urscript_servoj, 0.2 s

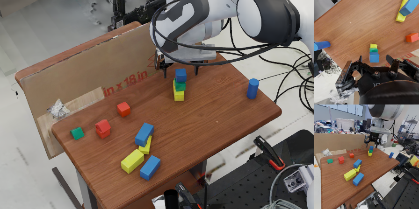R joints -6 42 0 -100 0 145 19, 653 -64 74, -1 0 -100, 42 91 0, 89. Camera -157 516 1095, 56 -34 -76, -53 -85 0
servoj([-0.1012, 0.7392, 0.0028, -1.7537, -0.0017, 2.5245, 0.3393])
rq_move(0)

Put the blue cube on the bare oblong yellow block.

servoj([-0.1017, 0.7392, 0.0028, -1.7537, 0.0005, 2.5245, 0.3382])
rq_move(12)
